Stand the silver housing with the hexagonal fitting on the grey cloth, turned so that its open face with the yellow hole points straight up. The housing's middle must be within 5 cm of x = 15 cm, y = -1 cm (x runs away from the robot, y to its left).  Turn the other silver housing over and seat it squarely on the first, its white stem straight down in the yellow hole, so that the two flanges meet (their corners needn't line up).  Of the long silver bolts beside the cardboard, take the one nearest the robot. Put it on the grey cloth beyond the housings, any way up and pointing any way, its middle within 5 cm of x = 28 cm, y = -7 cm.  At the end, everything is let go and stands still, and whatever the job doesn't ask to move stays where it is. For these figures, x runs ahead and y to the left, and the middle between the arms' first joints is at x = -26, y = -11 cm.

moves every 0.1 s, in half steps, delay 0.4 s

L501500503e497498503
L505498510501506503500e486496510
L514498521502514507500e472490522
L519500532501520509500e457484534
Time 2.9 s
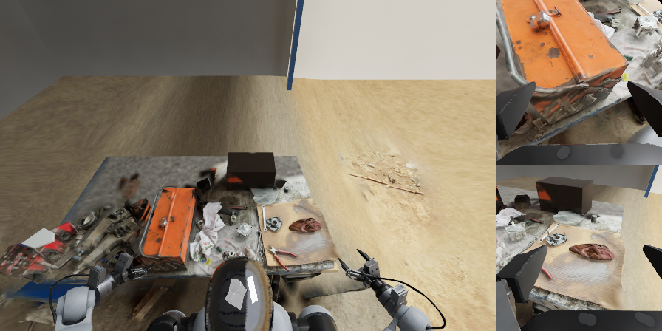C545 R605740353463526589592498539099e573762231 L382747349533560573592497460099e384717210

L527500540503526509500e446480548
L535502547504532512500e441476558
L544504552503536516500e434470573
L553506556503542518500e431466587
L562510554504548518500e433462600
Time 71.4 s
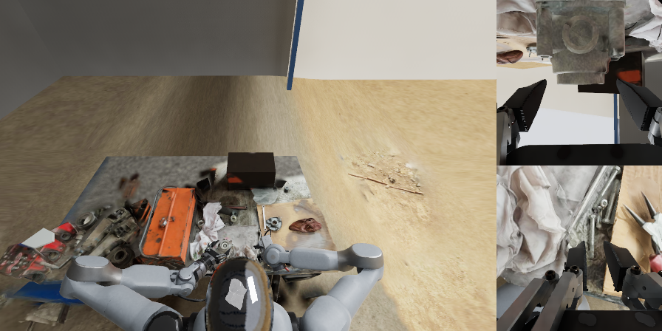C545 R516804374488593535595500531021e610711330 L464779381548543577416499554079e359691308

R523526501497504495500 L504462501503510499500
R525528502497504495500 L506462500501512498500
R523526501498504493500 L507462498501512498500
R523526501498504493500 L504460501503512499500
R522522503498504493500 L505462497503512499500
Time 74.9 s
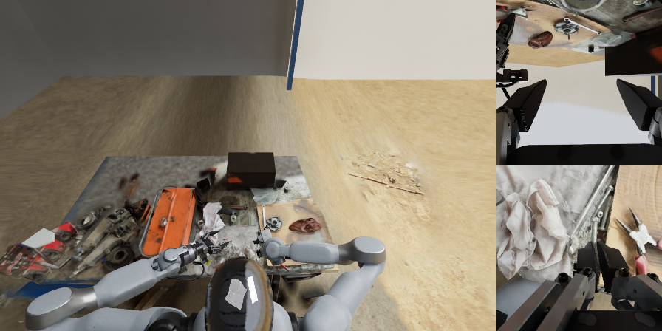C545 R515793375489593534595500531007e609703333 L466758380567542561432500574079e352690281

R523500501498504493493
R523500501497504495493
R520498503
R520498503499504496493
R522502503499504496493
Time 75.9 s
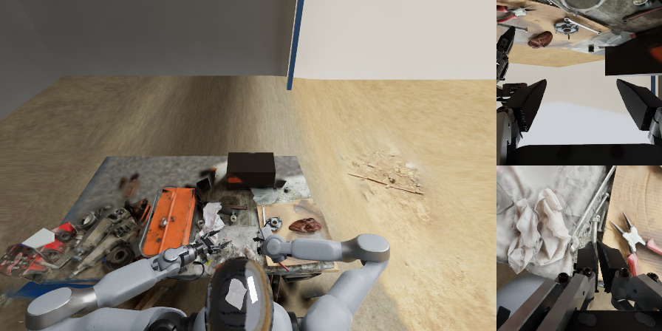C545 R515786376489593535595500532007e610697333 L466758380567542561432500574079e352690281

R522500505499504496493
R522500505499504496493
R522500503499504496493
R522500503499504496493e500482500
R522504503497504495493e499484502
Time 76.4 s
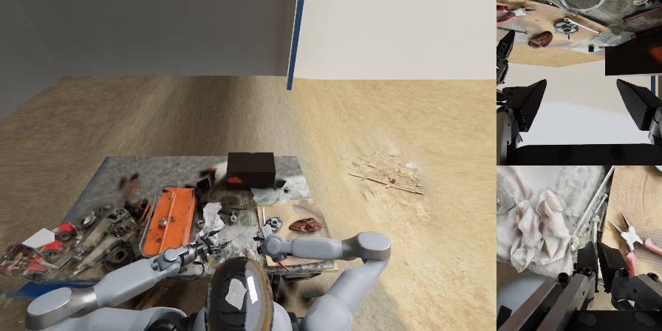C545 R515784375489593535595500531007e610694333 L466758380567542561432500574079e352690281

R522510505497504495493
R520512504497504495493
R522512503499506496493
R522512503500504494493
R520512503498504493493
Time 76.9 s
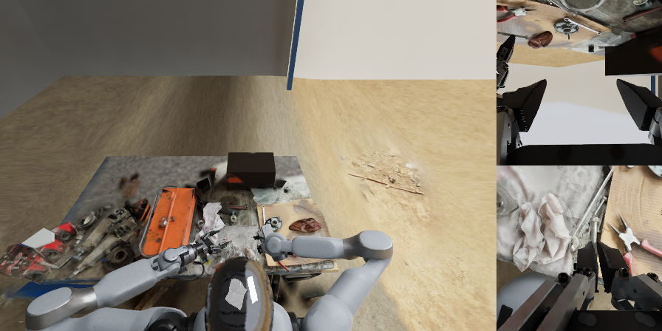C545 R515782375488593535595500532007e610691333 L466758380567542561432500574079e352690281

R520512503497504495493
R522510503499504496493
R523510506499506496493
R522510503499506496493
R522512503499504496493
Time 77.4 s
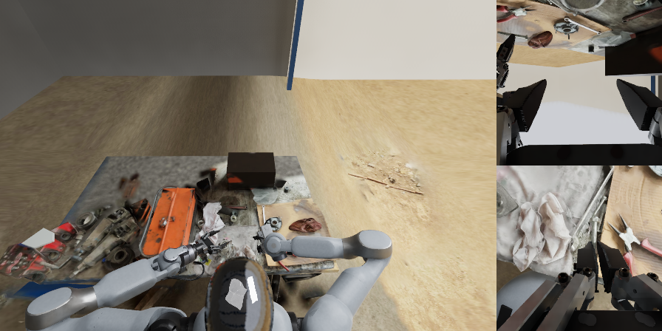C545 R515782375489593535595500532007e610691334 L466758380567542561432500574079e352690281

R522512503497504495493
R523512501497504495493
R522512503499506496493
R522510505499506496493
R522512503497504495493
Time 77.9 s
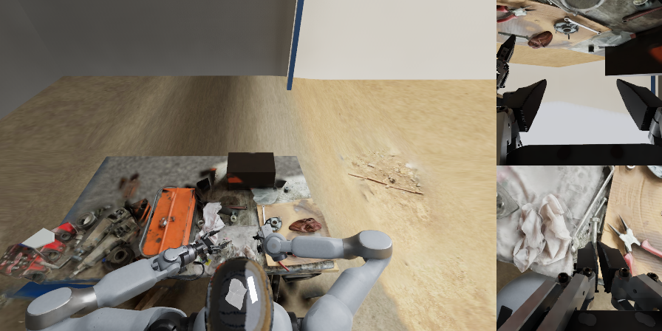C545 R515782376488593535595500532007e610691334 L466758380567542561432500574079e352690281

R522512503497504495493
R522510505499504496493
R522510505499506496493
R522510503497506495493
R522512503497504495493
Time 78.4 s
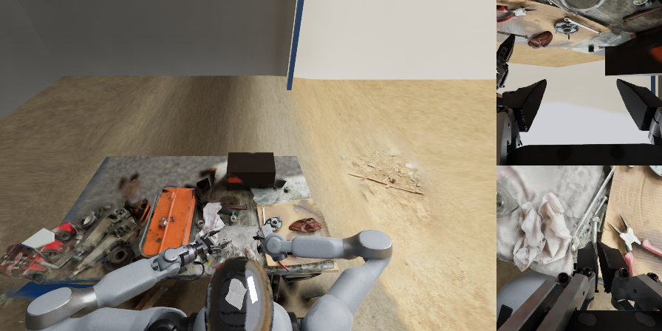C545 R515782375488593535595500532007e610691334 L466758380567542561432500574079e352690281

R522510505499504496493
R522510505499504496493
R522510505499506496493
R522510505499506496493
R522510503499504496493
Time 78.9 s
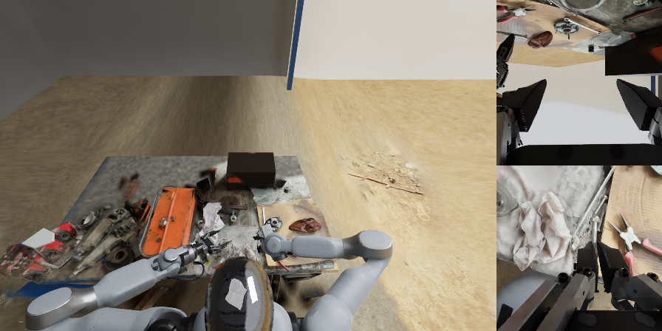C545 R515782375488593534595500532007e610691333 L466758380567542561432500574079e352690281

R522510503497504495493
R522512503497504495493
R522510505500504494493
R522510505500504494493
R520510504499504496493
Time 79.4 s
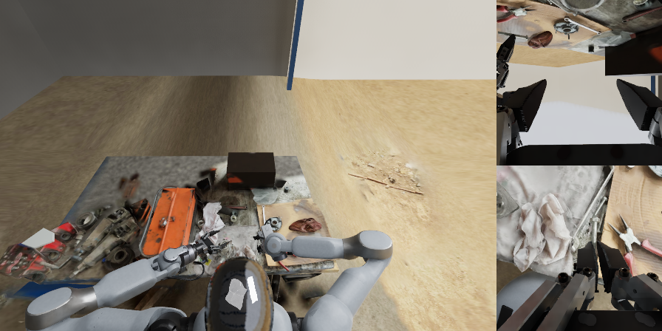C545 R515782375488593535595500532007e610691333 L466758380567542561432500574079e352690281

R520510504499506496493
R522510503499506496493
R520512503497504495493
R520512503497504495493
R520512504499504496493
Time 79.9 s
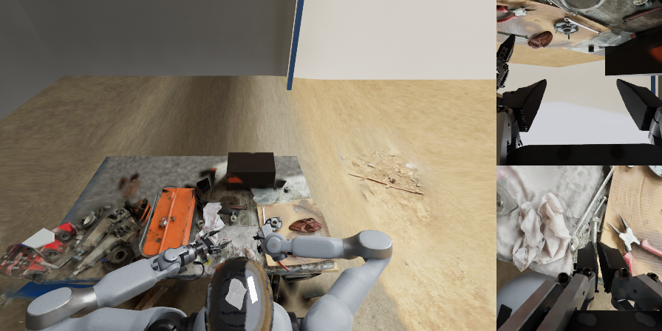C545 R515782376489593535595500532007e610691334 L466758380567542561432500574079e352690281

R520510503499504496493
R520512503497504495493
R522512503497506495493
R522510503499506496493
R520510503499504496493
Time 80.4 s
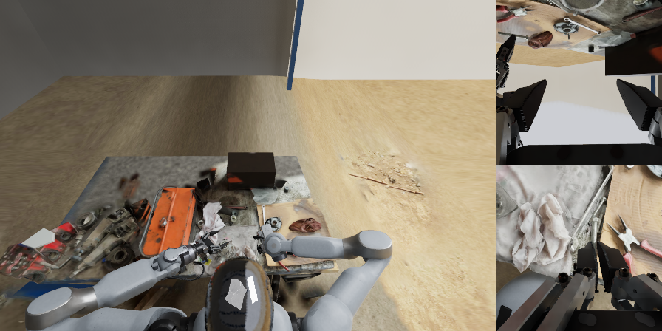C545 R515782376489593535595499532007e610691334 L466758380567542561432500574079e352690281

R520510503499504496493
R522512505497504495493
R522512503497504495493
R516516509e497502503
R496528526499500497493e481500519
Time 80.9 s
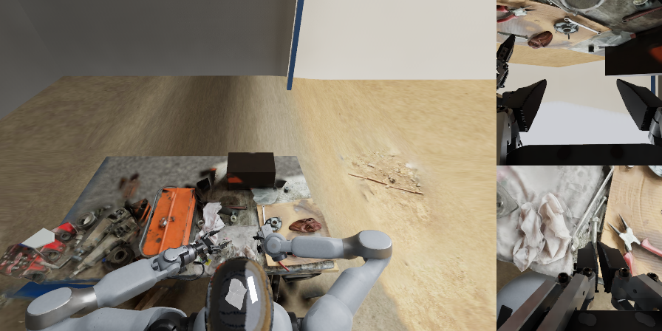C545 R515782375489593535595500532007e610691334 L466758380567542561432500574079e352690281

R472548546497494501493e462498538
R459564566496490499493e440494554
R453576579497488497493e422492565
R447580590499486496493e409490565
R452578594500484494493e402490560
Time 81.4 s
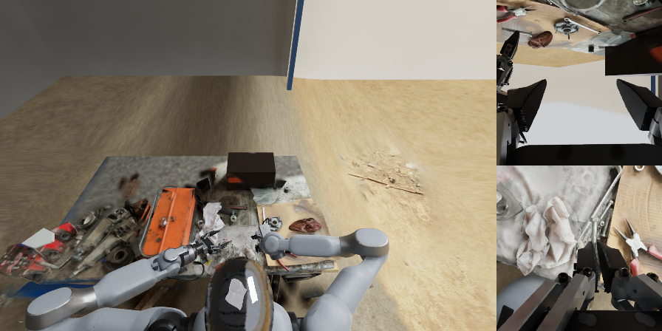C545 R510784378486593534594502535007e606691337 L466758380567542561432500574079e352690281

R456570593503482492493e398488553
R467560592505484491493e404488542
R479548582507486492493e416490531
R492534569507492492493e436492521
R506522551505498491493e461496510
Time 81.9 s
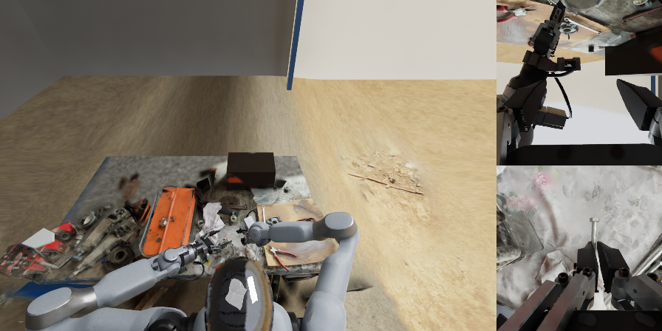C545 R489800395477593528585506552007e585689352 L466758380567542561432500574079e352690281

R517514531503502492493e486500504
R525510519502504494493
R525510513
R525510513
R525510513
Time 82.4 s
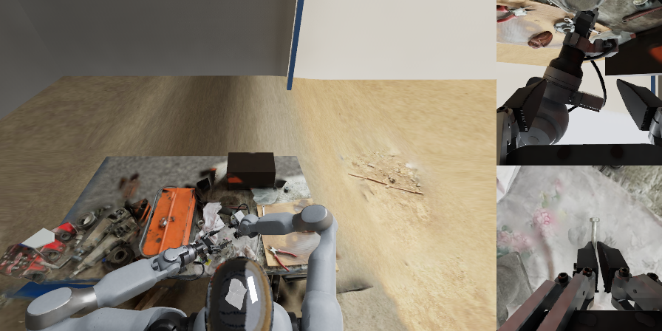C545 R479807408475593528578502563007e567686359 L466758380567542561432500574079e352690281

R525510513501504496493
R525510513501504496493
R527510513501504496493
R527510513502506494493
R527510513502506494493
R523510512
R522510511
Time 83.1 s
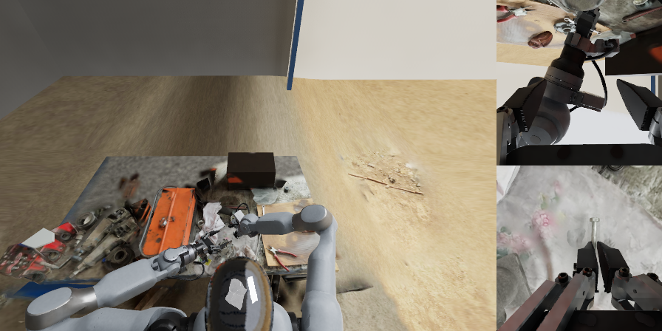C545 R479807408475593528577502563007e567686359 L466758380567542561432500574079e352690281

R522510511
R522510511
R522510511
R516508509
R511504506
R507502504
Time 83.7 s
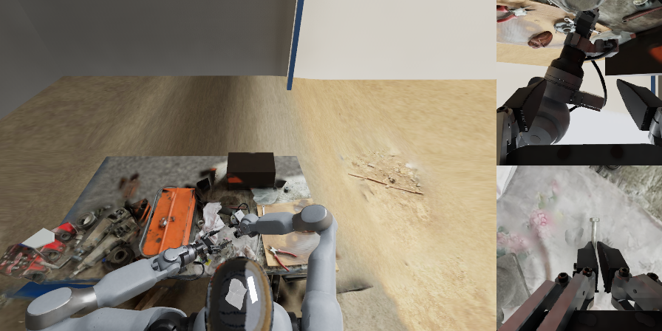C545 R480807408476593528578501563007e567686359 L466758380567542561432500574079e352690281

R508502503
R508502503
R508502503
R506502502
R506502502
R504502501
R504502501
R504502501
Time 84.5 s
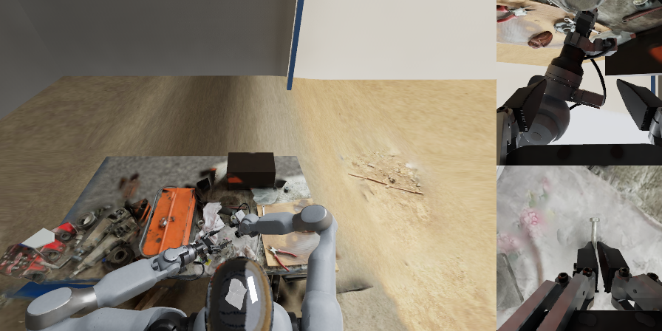C545 R481808409477593529579500562007e567686359 L466758380567542561432500574079e352690281

R504500501
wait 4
R499504502
R499508502
R500510500
R498510499
R496510499
R496508501
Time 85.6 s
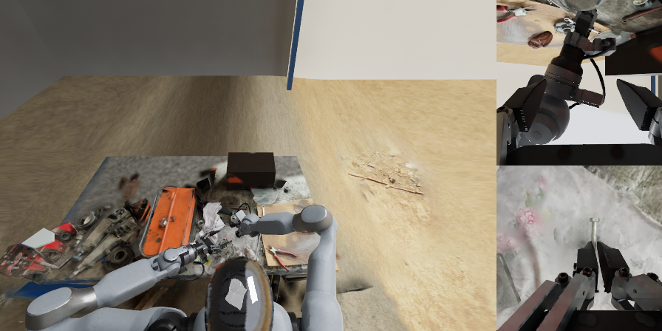C545 R482809410478593529579500561007e567687359 L466758380567542561432500574079e352690281

R496504499
hold
hold
hold
R498500499500498500516
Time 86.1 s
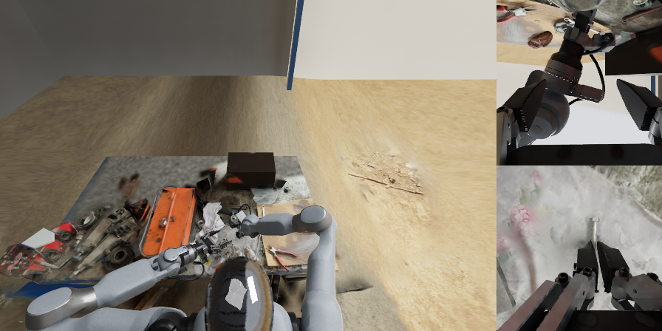C545 R482811410478593529579500561007e567688359 L466758380567542561432500574079e352690281

R498500499500498500516
R498500499500500500513
hold
hold
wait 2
R498488499
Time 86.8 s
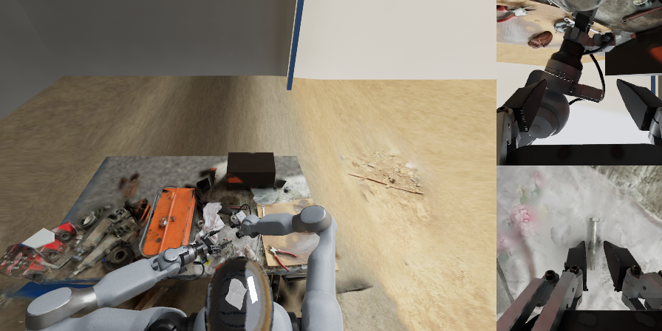C545 R482811410478593529579500561022e567688359 L466758380567542561432500574079e352690281

R500476500
R499478502
R501478503500500500506
R502474501500500500506
R501468504502500501505
R501468503e499466497
R503468499e497462497
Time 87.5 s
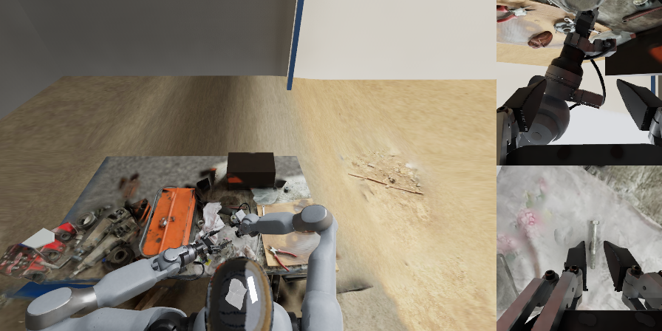C545 R482808410478593529579500561023e567686359 L466758380567542561432500574079e352690281

R502470501
R501472498500500500511
R502472501498500499511
R501468503500500500508
R501466503
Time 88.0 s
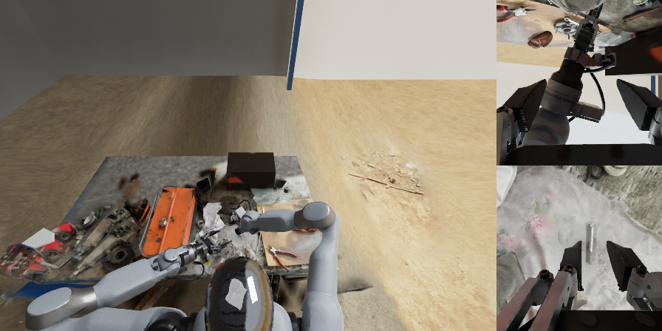C545 R482800410477593529579500561028e568679358 L466758380567542561432500574079e352690281

R502468501e496462492
R501468503e492460493
R501476503
R503478499
R503476497
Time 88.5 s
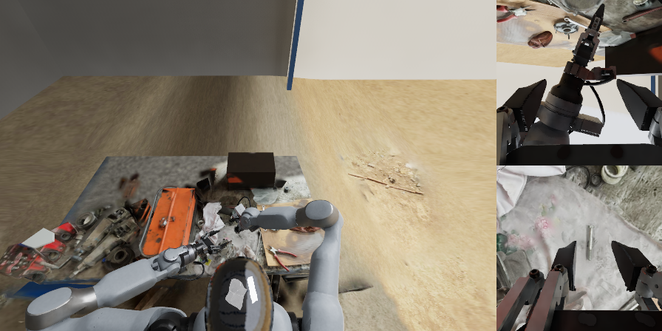C545 R482793409477593529579500561039e569675357 L466758380567542561432500574079e352690281

R501476503
R501486503e495480496
R502494501e494486498
hold
hold
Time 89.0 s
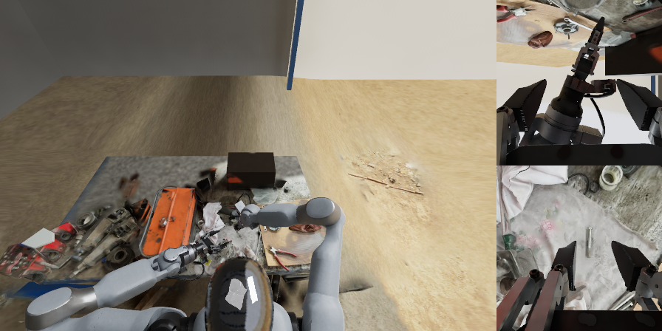C545 R482787410478593529579500561039e568668356 L466758380567542561432500574079e352690281

hold
hold
hold
hold
hold
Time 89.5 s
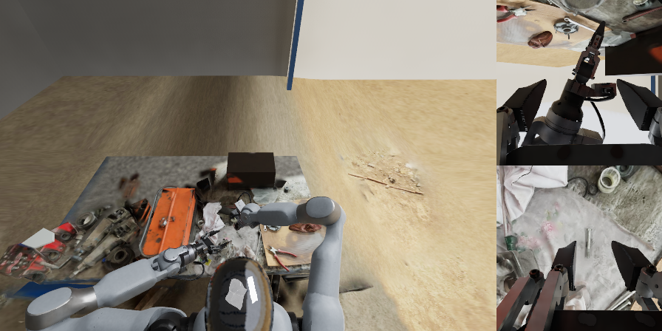C545 R482786410477593529579500561039e567666355 L466758380567542561432500574079e352690281

hold
hold
hold
hold
hold
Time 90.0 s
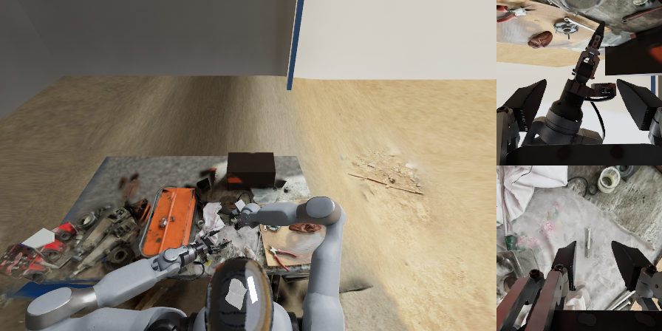C545 R482786410477593529579500561039e567666355 L466758380567542561432500574079e352690281

hold
hold
hold
hold
hold
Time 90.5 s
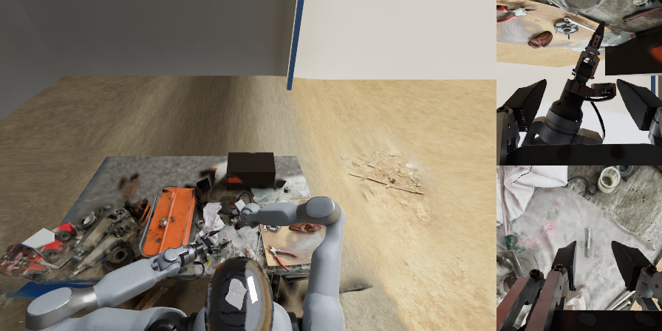C545 R482786410477593529579500561039e567666355 L466758380567542561432500574079e352690281

done
